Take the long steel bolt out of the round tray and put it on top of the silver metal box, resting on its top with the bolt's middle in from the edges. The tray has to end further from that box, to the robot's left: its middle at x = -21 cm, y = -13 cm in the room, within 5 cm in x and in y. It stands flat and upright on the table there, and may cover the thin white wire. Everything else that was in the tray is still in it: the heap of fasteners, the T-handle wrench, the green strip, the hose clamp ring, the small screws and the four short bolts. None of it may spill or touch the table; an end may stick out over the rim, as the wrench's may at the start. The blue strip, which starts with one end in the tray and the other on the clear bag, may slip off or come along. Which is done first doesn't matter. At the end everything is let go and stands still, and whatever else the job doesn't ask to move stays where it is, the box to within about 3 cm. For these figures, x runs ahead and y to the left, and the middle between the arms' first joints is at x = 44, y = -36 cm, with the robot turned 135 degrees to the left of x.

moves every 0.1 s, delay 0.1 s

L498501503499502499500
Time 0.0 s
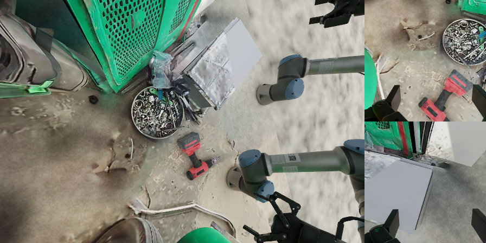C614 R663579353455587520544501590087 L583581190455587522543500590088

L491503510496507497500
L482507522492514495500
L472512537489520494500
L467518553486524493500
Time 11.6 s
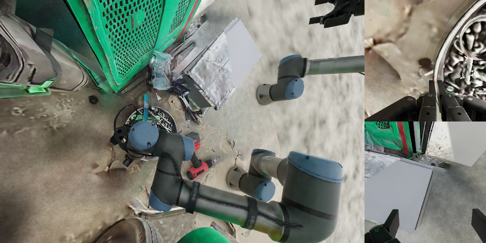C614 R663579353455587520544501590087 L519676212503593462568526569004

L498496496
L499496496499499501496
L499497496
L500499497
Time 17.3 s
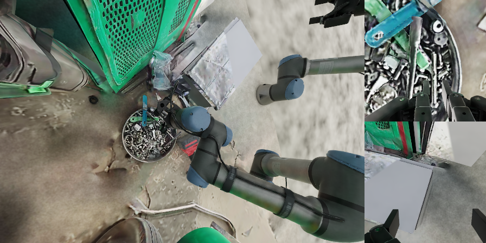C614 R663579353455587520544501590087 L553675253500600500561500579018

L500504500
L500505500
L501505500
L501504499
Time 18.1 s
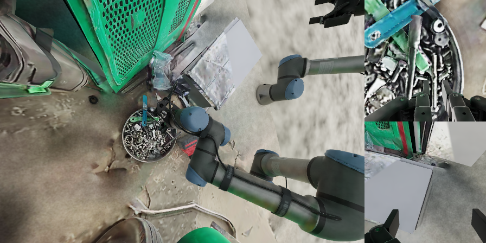C614 R663579353455587520544501590087 L554678253500600500560500580018

L500504500
L500504499
L501504499
L501504499
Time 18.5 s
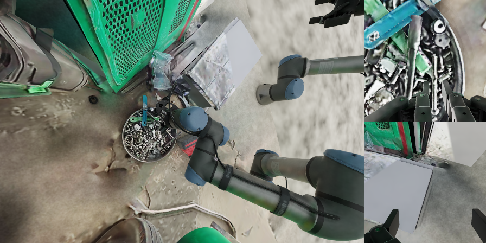C614 R663579353455587520544501590087 L553679253500600500560500580018

L500504500
L500503500
hold
hold
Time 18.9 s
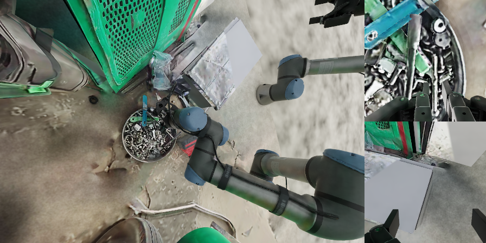C614 R663579353455587520544501590087 L553679253500600500560500580018

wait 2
L501501499500500500482
L501501499500500500482
L501501500500500499484
L500500500500500500495
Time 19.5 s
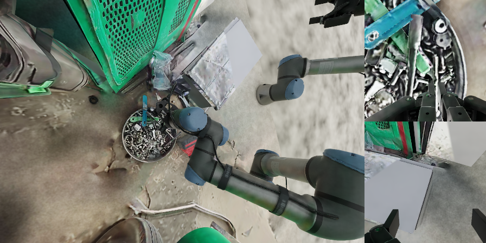C614 R663579353455587520544501590087 L553679253500600500560500580006

L500500500500500500495
L500500499500500500494
hold
hold
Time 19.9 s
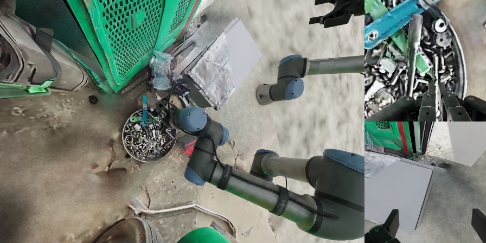C614 R663579353455587520544501590087 L553679253500600500560500580006

hold
L500493499
L500487499
L499482500
L499482501
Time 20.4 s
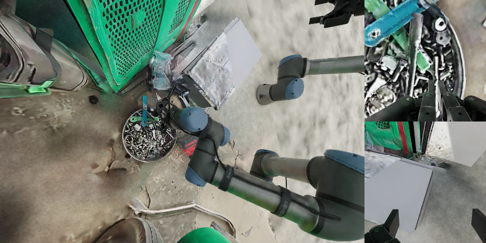C614 R663579353455587520544501590087 L554676253500600500560500580006

L499487500
L500493500
L500497500
hold
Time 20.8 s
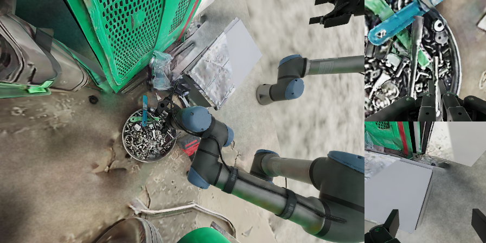C614 R663579353455587520544501590087 L554673253500600500560500580006

hold
hold
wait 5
L501490505
L506462519500501500494
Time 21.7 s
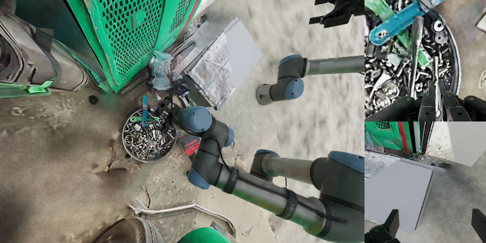C614 R663579353455587520544501590087 L554673253500600500560500580006

L515425535500503500494
L527396543500504500494
L538387540500504500495
L541397531
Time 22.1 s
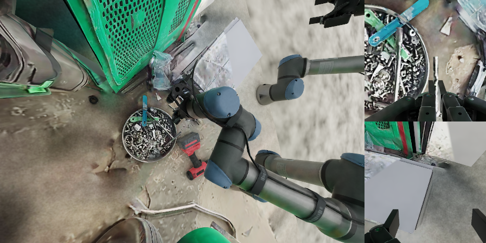C614 R663579353455587520544501590087 L560646264501600500563500577006

L533429519500502501495
L516466509
L505492502
hold
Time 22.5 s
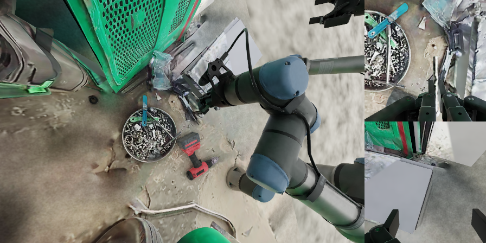C614 R663579353455587520544501590087 L570622271500600500565500576006

hold
hold
L513501519
L546502557500502500494
L580504589500504500494
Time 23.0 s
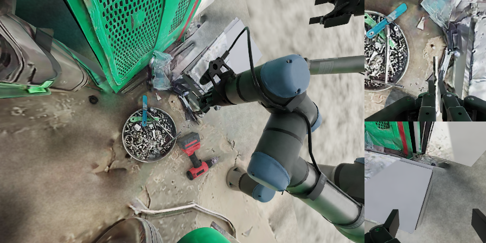C614 R663579353455587520544501590087 L576622278499600500565501576006

L580505579500504499495
L546504542
L512502511
hold
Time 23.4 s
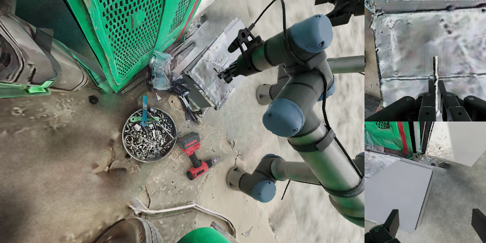C614 R663579353455587520544501590087 L596624297500600500568500573006

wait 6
L500503500
L500505500
L500507500
L501506500
L501506500
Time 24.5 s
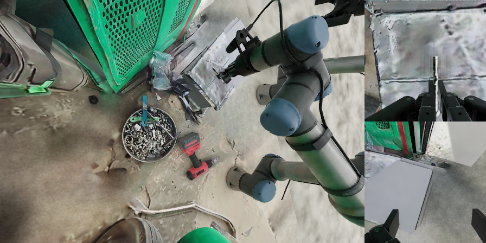C614 R663579353455587520544501590087 L596625298500600500568500573006

L500505500
L500505500
L500505500
L501505500
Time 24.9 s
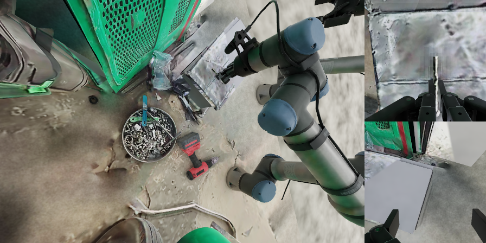C614 R663579353455587520544501590087 L596627298500600500568500573006

L501504500
L501504500
L500504500
L500504500
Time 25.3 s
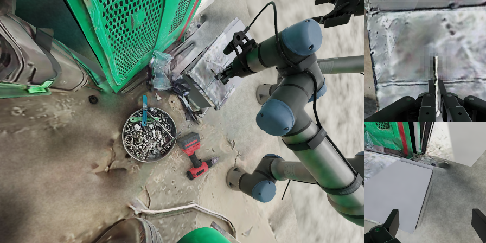C614 R663579353455587520544501590087 L596628297500600500568500573006

L500503500
L501503500
L500504500
L501504500
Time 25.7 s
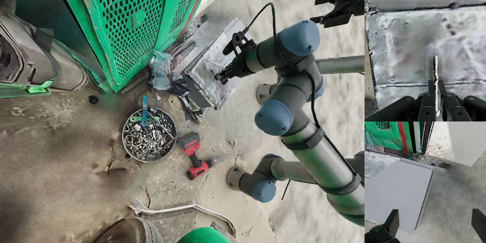C614 R663579353455587520544501590087 L596629297500600500568500573006

L500504500
L501503500
L500502500
hold
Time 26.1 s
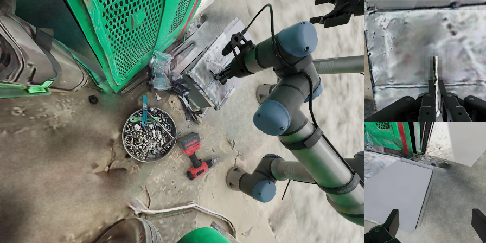C614 R663579353455587520544501590087 L596630297500600500568500573006

hold
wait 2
L501501500500500500524
L500500500500500500524
L500500500500500500524
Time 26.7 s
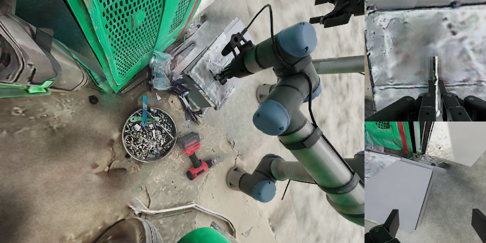C614 R663579353455587520544501590087 L596630297500600500568500573013

L500499500500500500511
L500493500
L500487500
L500482500
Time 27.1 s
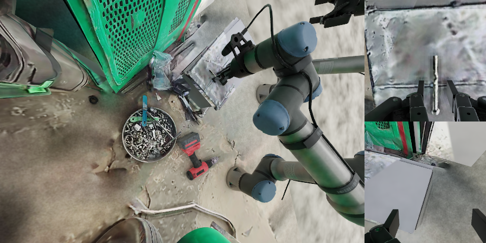C614 R663579353455587520544501590087 L596629297501600499568500573030

L500481500
L500481500
L500483500
L500483500
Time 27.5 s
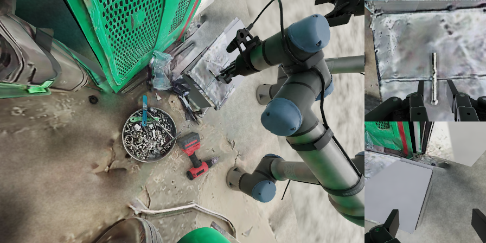C614 R663579353455587520544501590087 L596623297501600499568500573030

L500482500
L500480500
L500481500
L500481500
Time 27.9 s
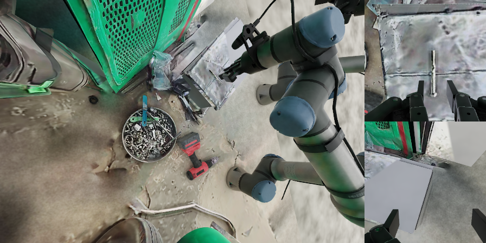C614 R663579353455587520544501590087 L596617298501600499568500573030

L500482500
L501487500
L501493499
L501497499
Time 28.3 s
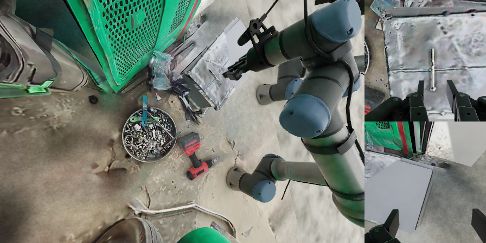C614 R663579353455587520544501590087 L596613298501600499568500573030

L500498500
hold
hold
hold
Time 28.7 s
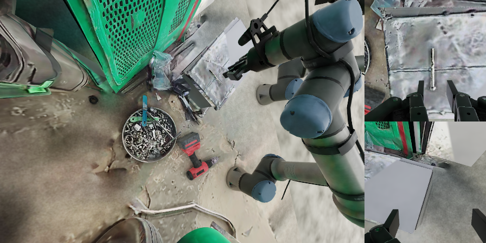C614 R663579353455587520544501590087 L596613298500600500568500573030

hold
hold
hold
hold
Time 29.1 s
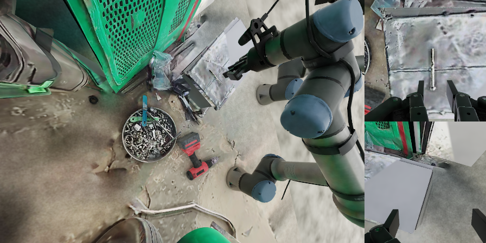C614 R663579353455587520544501590087 L596613298500600500568500573030

hold
hold
hold
hold
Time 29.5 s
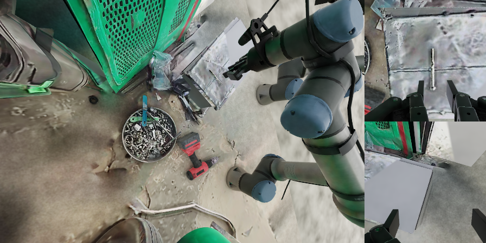C614 R663579353455587520544501590087 L596613298500600500568500573030

done
